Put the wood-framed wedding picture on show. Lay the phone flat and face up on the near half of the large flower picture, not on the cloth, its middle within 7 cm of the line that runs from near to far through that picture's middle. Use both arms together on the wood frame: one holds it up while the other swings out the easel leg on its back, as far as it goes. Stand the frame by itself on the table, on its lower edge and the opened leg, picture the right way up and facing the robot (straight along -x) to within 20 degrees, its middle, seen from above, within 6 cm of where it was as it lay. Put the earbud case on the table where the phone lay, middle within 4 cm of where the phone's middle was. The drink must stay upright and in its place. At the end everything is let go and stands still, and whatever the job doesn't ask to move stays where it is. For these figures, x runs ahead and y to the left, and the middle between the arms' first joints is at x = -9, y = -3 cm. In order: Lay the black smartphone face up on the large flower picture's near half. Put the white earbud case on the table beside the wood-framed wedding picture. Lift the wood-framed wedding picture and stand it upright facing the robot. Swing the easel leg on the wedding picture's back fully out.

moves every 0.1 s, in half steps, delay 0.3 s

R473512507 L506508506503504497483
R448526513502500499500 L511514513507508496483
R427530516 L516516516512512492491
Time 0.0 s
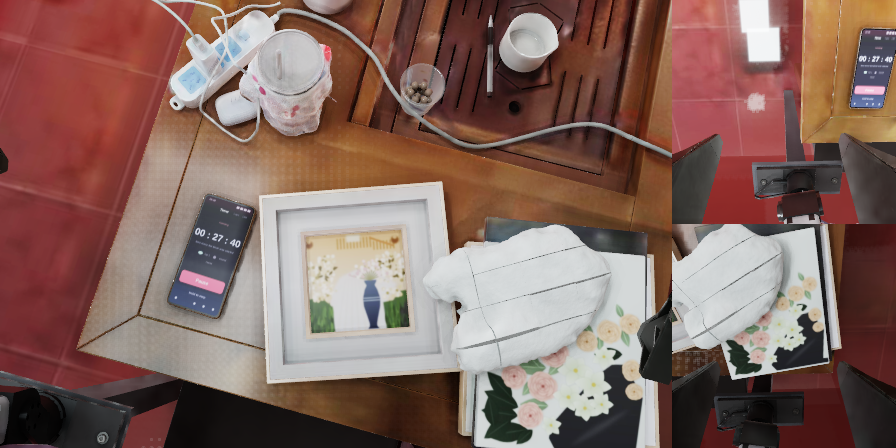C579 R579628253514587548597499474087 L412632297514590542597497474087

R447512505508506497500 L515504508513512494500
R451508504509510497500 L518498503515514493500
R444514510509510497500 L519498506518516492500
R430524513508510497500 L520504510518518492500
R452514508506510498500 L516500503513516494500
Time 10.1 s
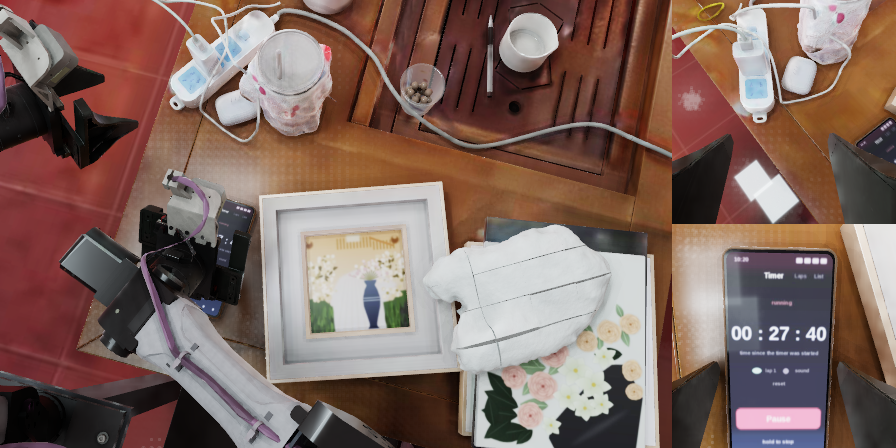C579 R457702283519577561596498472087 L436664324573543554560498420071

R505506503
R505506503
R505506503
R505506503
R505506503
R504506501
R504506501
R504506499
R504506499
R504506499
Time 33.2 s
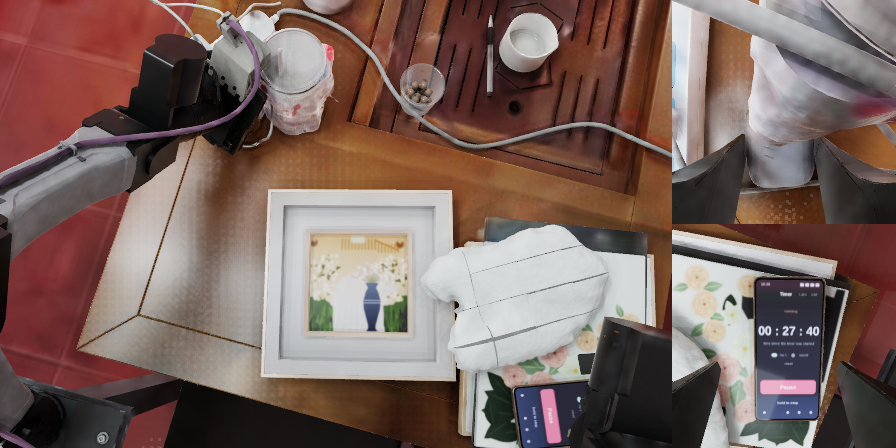C579 R580667234564577507511499401086 L468702335549570552574499433049

L499492498
L499484498
R494494506497496516464 L493474492
R487488511495492529464 L486464484
R481486519494488540480 L472454467
R473492522492484545500 L461446458
R471496520492484545500 L452440453506496498490
R471498520494484540500 L449436449509494497490
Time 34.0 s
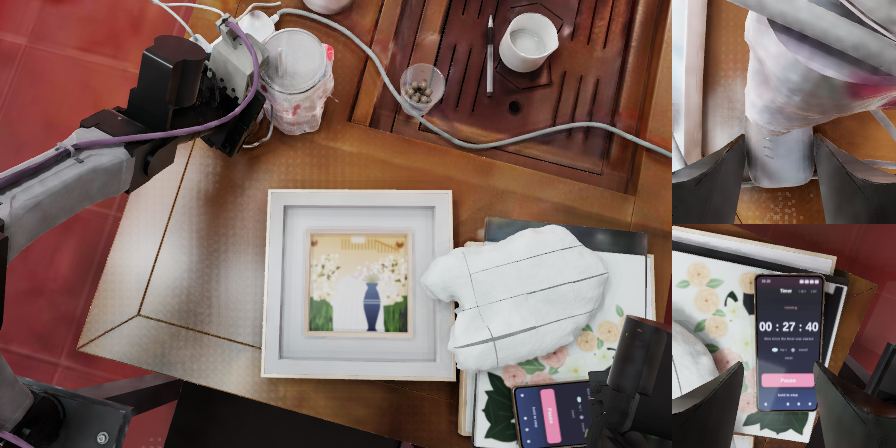C579 R580664235558581506511499401051 L467702332548572551574498433049

R471498520496484537500 L450436445509494497490
R478500516499488528500 L464446468509494497490
R479498518498488530500 L475458462509482497490
R476494516495488535500 L482468447508470499490
R480496517496488533500 L482470453508466499490
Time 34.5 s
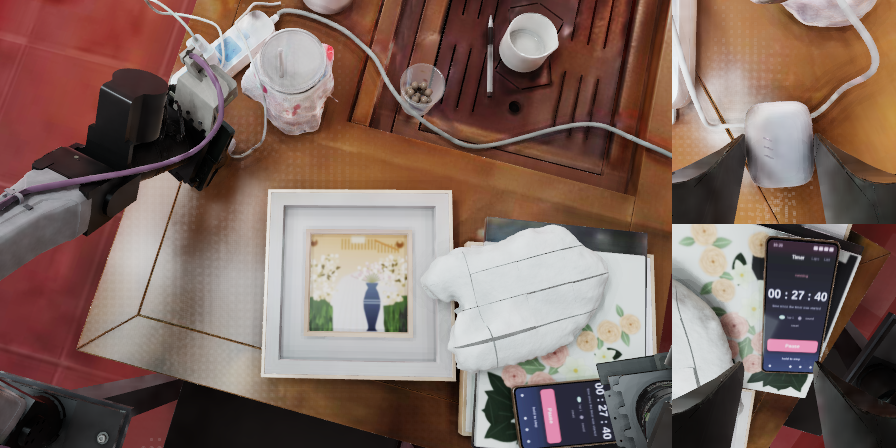C579 R577661237537593505518498402051 L458697319547573550575497434049

R484500516490452520500 L492464452512462498490
R486504509482418510500 L489466447512454498490
R491506505483422506500 L489468460510460499490
R491506503480408503500 L486468458512454498490
R493506504477394501500 L481474449510450499490
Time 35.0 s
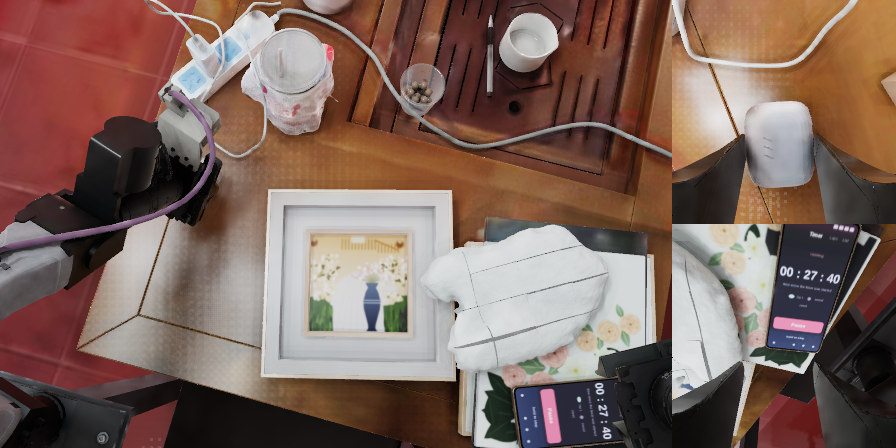C579 R575659239523597505530497405051 L454697307539574556584498445049

R493504504480410503500 L481476456510458499490
R495506504477402501500 L480472460511452496490
R495506504475392500500 L479472450512448498490
R495506504479410501500 L484474459514456497490
R499506504477400499500 L485494482517462494490
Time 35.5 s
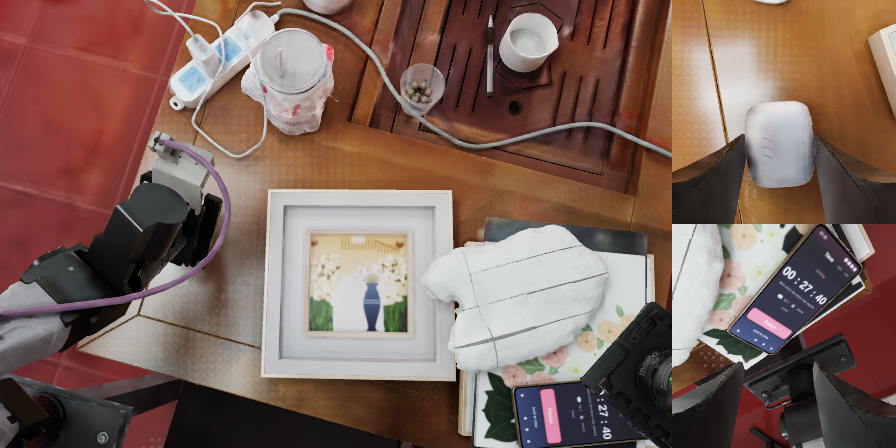C579 R574659239521598505576487436051 L453696293524574563593500464049

R499506504474386498500 L483518493515468495490
R474508523479396501500 L486526496511478496490
R455510541486416503500 L491526505510484499490
R455512541491444505500 L495512510509490501490
R448510547494456506500 L494500508507492502490
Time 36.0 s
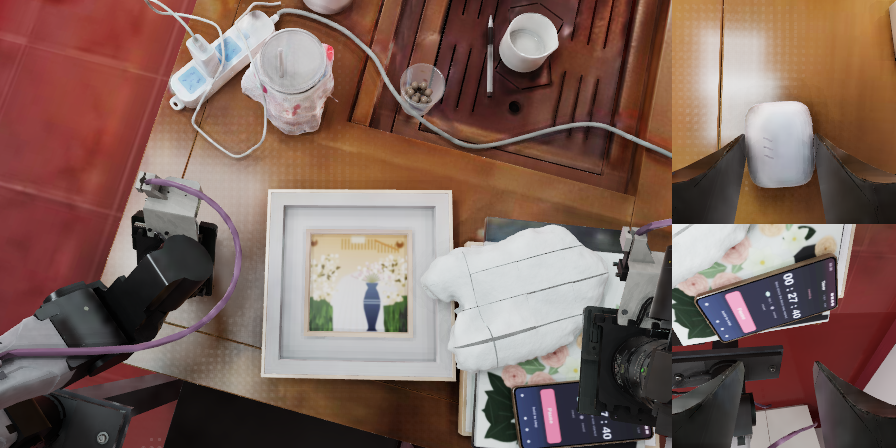C579 R574659239520598506598480495051 L452700284512573567598500482049

R439508556497458509500 L492498503505494503490
R445508550499464509500 L492498503505496503490
R441510551499464511500 L492498503506496504518
R436510560499462511500 L492498501504498505518
R441510556499466511500 L492498501504498505516
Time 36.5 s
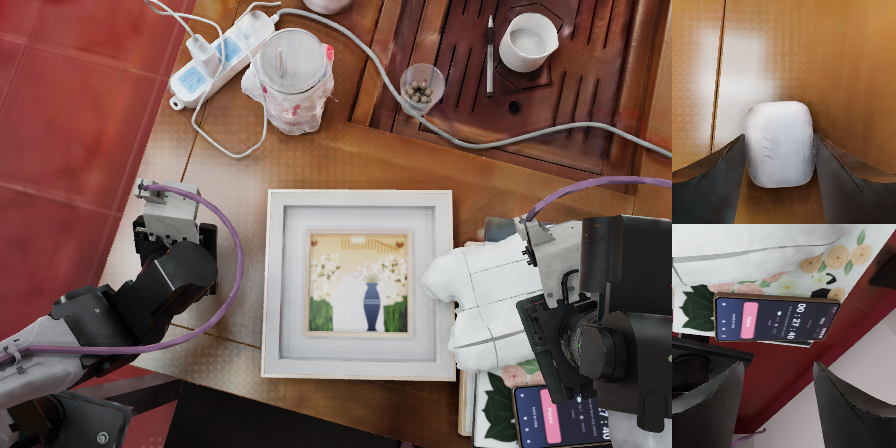C579 R565659247517598508593481532051 L452702285510571569599498487049

R438512554499464511500 L497494503
R433510558499462511500 L499496503
R439510552499466511500
R436514553499464511500 L503484503
R431512557499460511500 L507472508
